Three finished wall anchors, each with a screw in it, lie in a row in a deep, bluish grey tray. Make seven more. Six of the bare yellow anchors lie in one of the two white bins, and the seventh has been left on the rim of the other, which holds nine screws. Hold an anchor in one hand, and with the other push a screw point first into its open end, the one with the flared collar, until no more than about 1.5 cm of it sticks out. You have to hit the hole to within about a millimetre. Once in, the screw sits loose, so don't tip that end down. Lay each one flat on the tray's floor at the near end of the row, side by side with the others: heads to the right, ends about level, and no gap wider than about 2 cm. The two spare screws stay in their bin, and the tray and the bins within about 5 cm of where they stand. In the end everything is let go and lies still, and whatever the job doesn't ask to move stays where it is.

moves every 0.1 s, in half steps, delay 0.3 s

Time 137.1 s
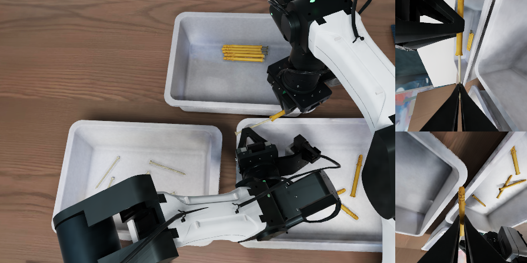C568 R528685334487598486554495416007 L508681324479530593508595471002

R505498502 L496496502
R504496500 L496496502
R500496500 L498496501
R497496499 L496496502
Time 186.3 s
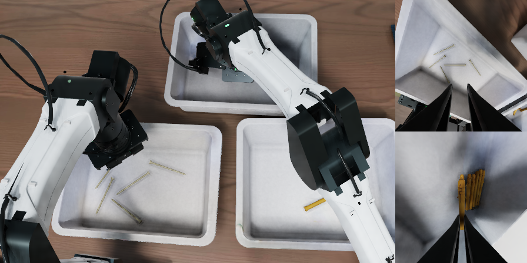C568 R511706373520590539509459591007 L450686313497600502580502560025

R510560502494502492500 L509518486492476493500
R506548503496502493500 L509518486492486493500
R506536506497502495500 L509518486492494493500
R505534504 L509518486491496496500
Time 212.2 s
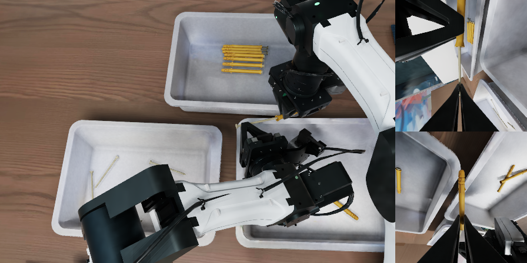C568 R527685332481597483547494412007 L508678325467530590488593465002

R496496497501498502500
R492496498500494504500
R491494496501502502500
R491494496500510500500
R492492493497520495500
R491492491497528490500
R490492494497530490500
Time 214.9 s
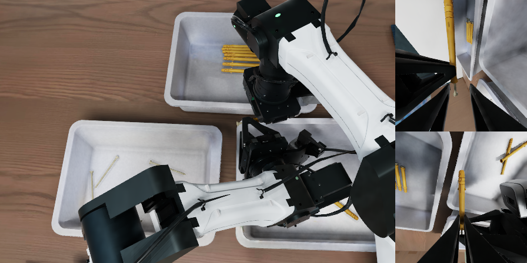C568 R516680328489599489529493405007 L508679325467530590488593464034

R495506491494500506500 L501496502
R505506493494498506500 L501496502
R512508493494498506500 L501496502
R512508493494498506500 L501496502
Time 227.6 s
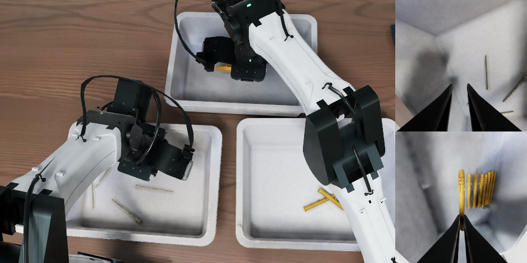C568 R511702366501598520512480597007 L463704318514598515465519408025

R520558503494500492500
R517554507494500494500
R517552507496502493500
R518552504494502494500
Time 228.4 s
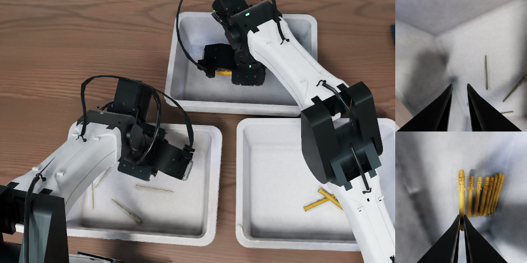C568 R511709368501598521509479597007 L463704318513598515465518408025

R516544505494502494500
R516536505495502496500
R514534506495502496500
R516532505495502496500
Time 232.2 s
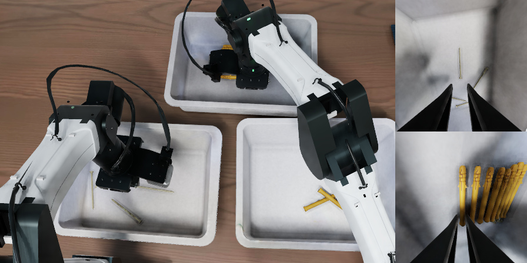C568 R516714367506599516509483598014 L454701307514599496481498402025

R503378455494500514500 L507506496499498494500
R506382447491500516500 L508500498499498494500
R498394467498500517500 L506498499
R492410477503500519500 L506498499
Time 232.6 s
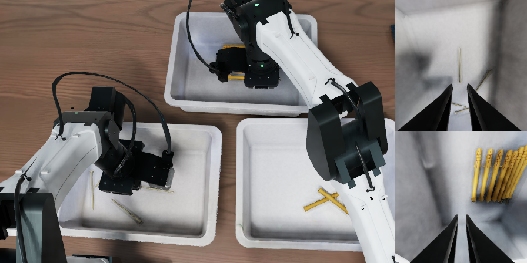C568 R521703358509600503510496599014 L454705306514599495482498402025

R492424477502498517500 L506498499
R491432478503528514500 L506498499
R490440485507556512500 L504498500
R488446490510590510500
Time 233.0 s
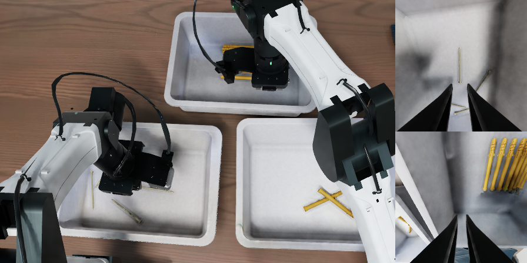C568 R523697353507600496512503599014 L454705306515599495482498402025

R489446492510614510500
R488444495512628510500
R486442496512636510500
R487442498514638509500
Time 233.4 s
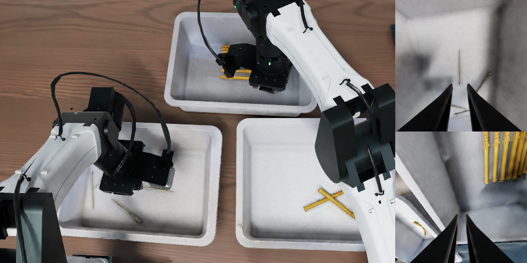C568 R523696351507600494545502589014 L455705306517598495482498402025

R487442498514640509500
R487442498514642509500
R487442498514642509500
R489442497513632507500
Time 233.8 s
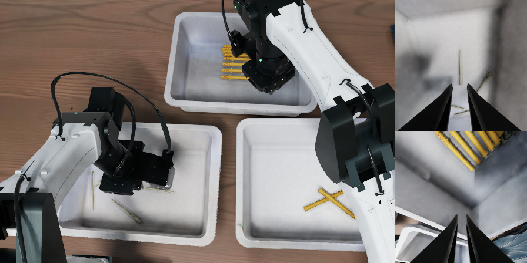C568 R523696351506600494590497543014 L455705306517598495482498402025

R489442497513622507500
R493442490512590510500
R498444483512562510500
R509442461512550510500
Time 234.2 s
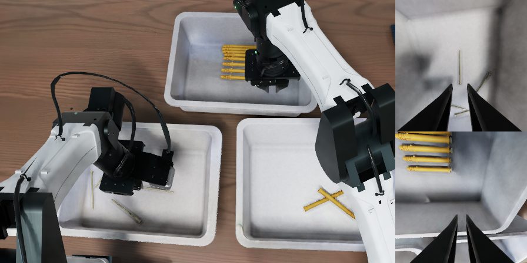C568 R523696351506600494598493480014 L455705306517598495482498402025

R516440449514550509500
R523440436514554509507
R525442432514556509507
R530450428510558506510
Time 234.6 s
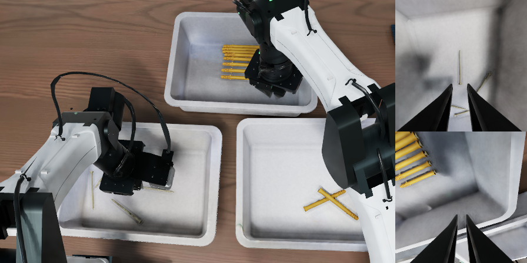C568 R525696346505600492587492451014 L455705306517598495483498402025

R530456428510558506506
R529458430512560505508
R529460430513560507506
R530460432513560507505
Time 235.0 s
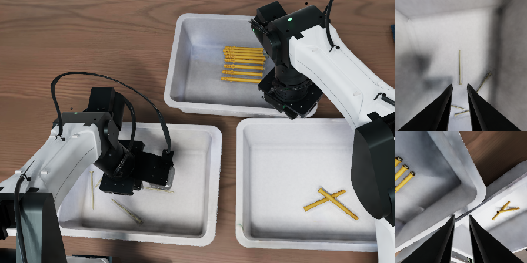C568 R531694334505600493570492430026 L455705306517598495483498402025

R532464433512560505500
R530466432512560505500
R530470432512558505500
R530470432512558505500
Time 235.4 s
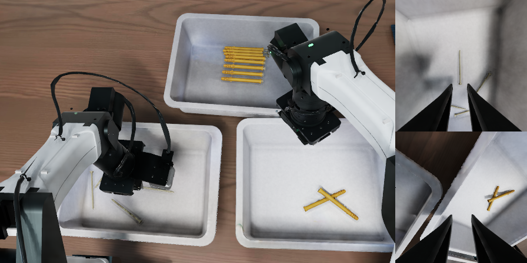C568 R537692321504600494547492412033 L455705306517598495483498402025

R532472433512560505500
R531488434512558505500
R528502438511556503500
R518500457509540504500
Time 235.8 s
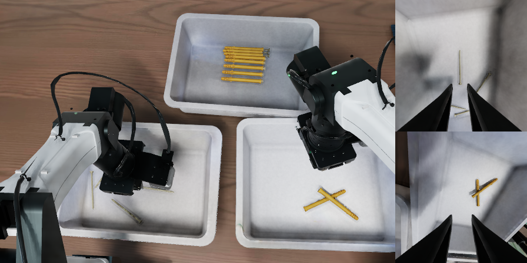C568 R544691309504600494520493402033 L455705306517598495483498402025

R509512475509530504500
R504520486512520505500
R505524484509516504500
R503518485506512503500
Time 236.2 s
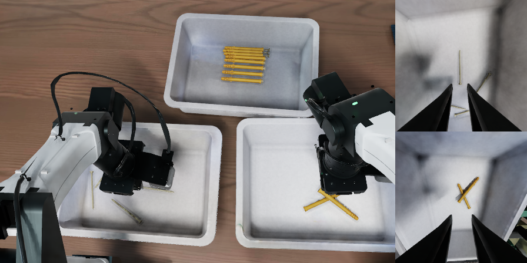C568 R548694302504600495498495400033 L455705306517598495483498402025

R502510492509510504500
R500502496509506504500
R498500496509504504500
R498498501509502504500
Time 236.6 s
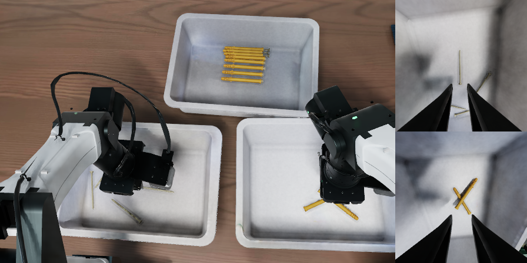C568 R549700299504600494491495401033 L455705306517598495483498402025

R498500501509500504500
R497502499507500505500
R497506499506500503500
R497502499506500503500
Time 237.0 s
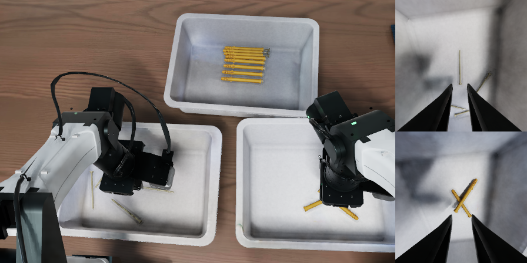C568 R549702299504600495489496401033 L455705306517598495483498402025

R497498499506500503500
R497496499
R497494499
R497492499
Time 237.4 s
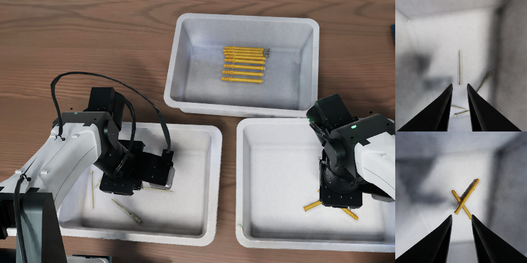C568 R549704299503600496489497401033 L455705306517598495483498402025

R497492499
R496492500
R495492503
R496492502
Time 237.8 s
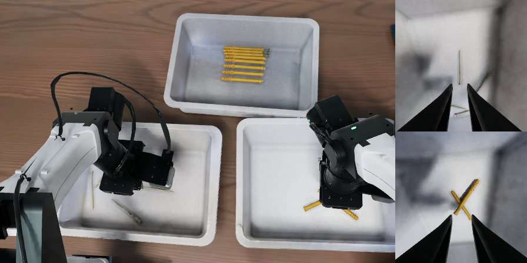C568 R550704298503600496489496401033 L455705306517598495483498402025

R497496499
hold
hold
hold
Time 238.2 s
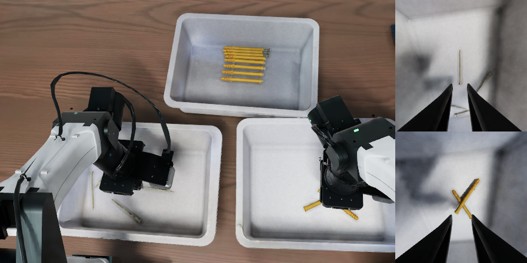C568 R549703299502600499489499401033 L455704306517598495483498402025

hold
R498508501 L499508498
R500514500 L499516498
R500528500 L497530495
R501536497 L498542488
R502534495495500498500 L497540477492500502500
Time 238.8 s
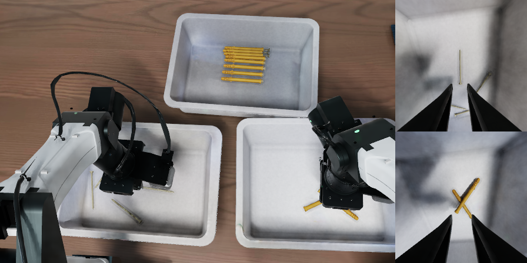C568 R549704299502600500489500401033 L455705307517598496483499402025

R502532492492500498500 L498538471489500501500
R502530495495500498500 L499536476493500499500
R502530495 L500536475493500499500
R503528494494500497500 L499534473491500500500
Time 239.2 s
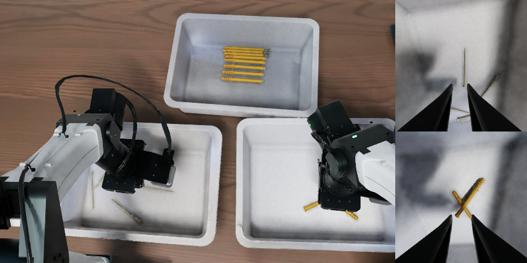C568 R549708299501600501489501401033 L454709308517599498483501401025

R503522494494500497500 L500526475493500499500
R502522495495500498500 L500526475493500499500
R503522496 L500528475493502499500
R503522494495500498500 L500530475493502499500
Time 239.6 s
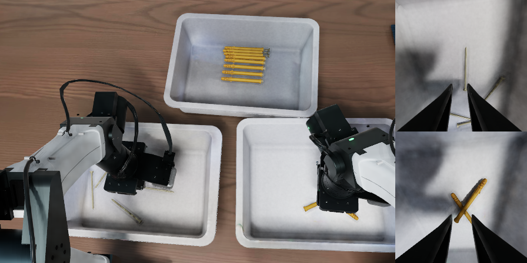C568 R549711299501600500489500401033 L454712309517599498483501401025

R503518494494500497500 L501526472493500499500
R502512495495500498500 L501518472493500499500
R503510496 L500516475493500499500
R503508496 L501514477493502499500
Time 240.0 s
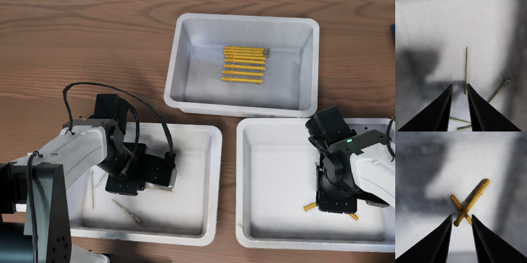C568 R549713299501600500489500401033 L454714309517599498483501401025

R501508497 L501514477493502499500
R501508497 L501512477493500499500
R501506497 L501510481
L501506488
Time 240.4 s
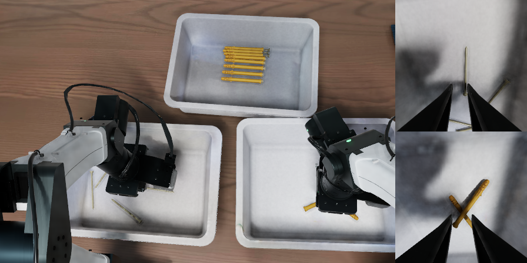C568 R549714299501600499489499401033 L454715308517599497483500401025

L501504493
L502502495
L502502495
R500502500499500498490 L502502495500500500475
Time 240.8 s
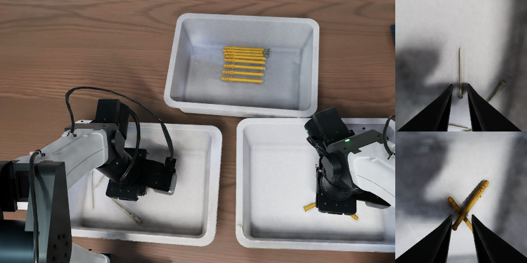C568 R549714299502600498489499401033 L454715306517599495483498401025

R500502500499500498490 L502502495500500500475
R500502500500500500483 L500502491498500501493
R501498502502500499487 L499502489
R501498502502500499494 L500502491
L500502491
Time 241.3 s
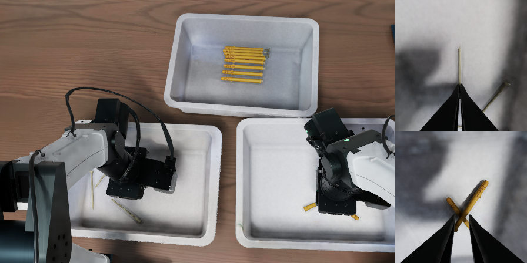C568 R549715298502600498489498401018 L454716307517599497483500401002

L500502491
L500502491
R501498502500500500489 L500494496500500500499
R501500502500500500489 L500484500506500499499
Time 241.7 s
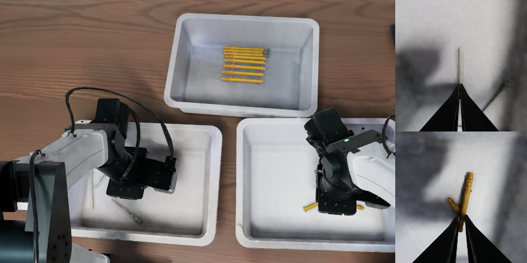C568 R549715298502600498489498401012 L454716307517599497483500401002

R500500500500500500494 L503472505512500501499
R500500500500500500494 L506460515518500500499
R500492504503500501494 L519438526527500504499
R498484508508500502494 L534424525529498507499
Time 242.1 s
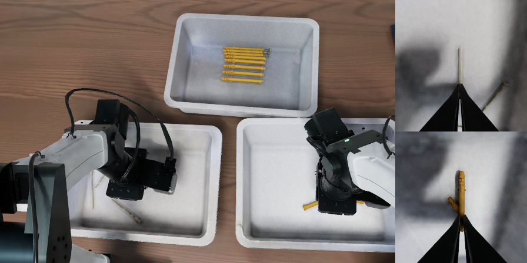C568 R549714299502600498488498401007 L454715306517599497483500401002

R496482509508500502494 L531434520524498507499
R495474512511498503494 L530430523525494509499
R496472514511498503494 L532422526529492512499
R493468517511498503494 L541406535536490513499
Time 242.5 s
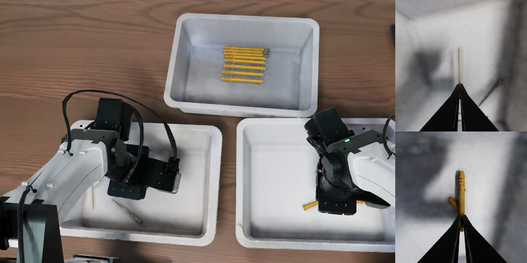C568 R549714299501600500489500401007 L458707308516598509482512402002

R494474514508498502494 L531416542534488509499
R485450535504488503494 L540396545541486510499
R474424557502476504494 L552376543548484513499
R463410576503470505494 L558380546551484511499
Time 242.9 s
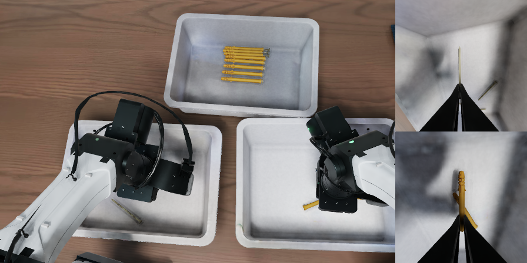C568 R549711300500600503488503401007 L464698308510598519481521404002

R462420570500466504494 L549398549552478509499
R464428560498466505494 L537424539545478508499
R472448545498472505494 L526436536537480505499
R468446546499472507494 L531444538538482503499
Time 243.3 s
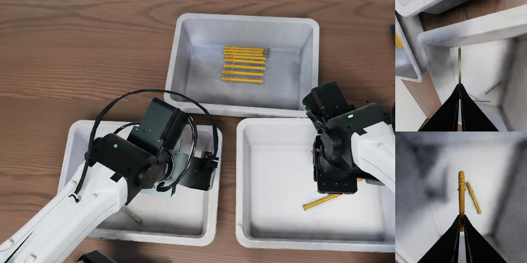C568 R545699308500600501498501400007 L473687310503593536480535409002

R466442547495470507494 L539452540542482503499
R461432559495466507494 L547456538543484504499
R467448549499472507494 L533458532538484503499
R464458555498468508494 L537458532540482504499
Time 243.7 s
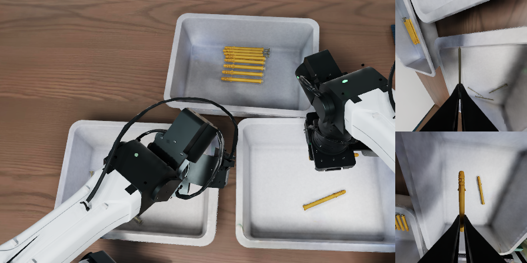C568 R542690315500600497510498401007 L478684313497588548482547414002

R458464558493462508494 L548456536547482502499
R457470564496462509494 L552458534544482502499
R458492561496460509494 L559452539552480500499
R456510557493460508494 L570446542560478498499
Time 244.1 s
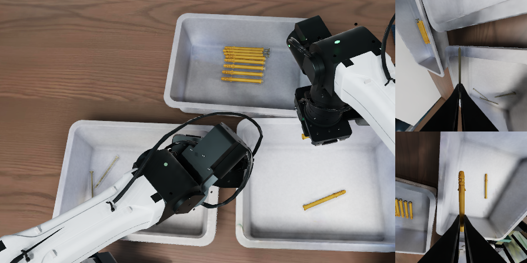C568 R538682324499600494524494403007 L484684314490580560482558420002

R463516542495468507494 L576446541563476499499
R474514523497478506494 L570446538560474498499
R482500509499486507494 L556442534555478493499
R485492506501490506494 L550442530549482490499
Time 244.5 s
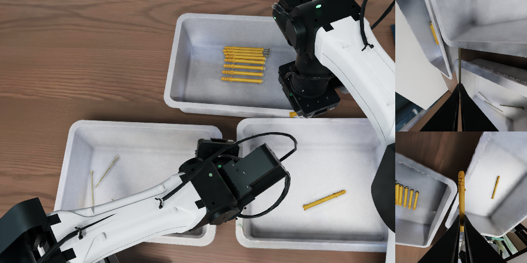C568 R533684334498599490540491409007 L494685317482566573482571432002

R487494505501492506494 L545444526544484490499
R487494505500494504494 L548448522540486490499
R488494504500496504494 L543452518536490492499
R488494504500496504494 L538454516534492491499
